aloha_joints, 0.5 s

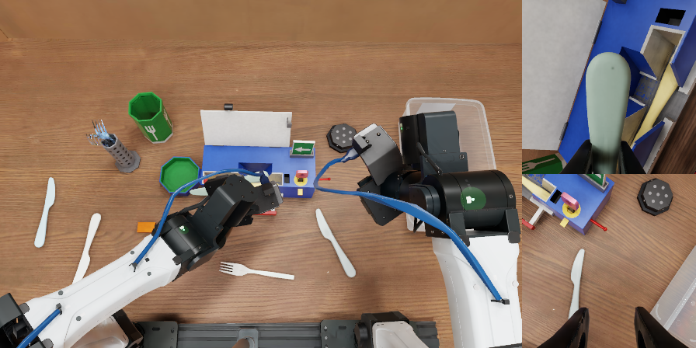R joints 5 70 85 -82 -5 -28, 251 -217 272, 36 11 -93, 54 -84 11, 30. L joints -47 80 48 -13 -23 39, 304 16 140, 71 -21 -67, -70 -30 -65, 17. Camera 53 -32 861, 35 1 -94, -1 -100 -1
[-0.822, 1.403, 0.841, -0.220, -0.400, 0.686, 0.18, 0.091, 1.224, 1.477, -1.438, -0.081, -0.493, 0.32]

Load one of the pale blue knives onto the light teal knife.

[-0.873, 1.581, 0.925, -0.098, -0.438, 0.895, 0.11, -0.234, 1.019, 1.275, -1.333, -0.217, -0.512, 0.33]
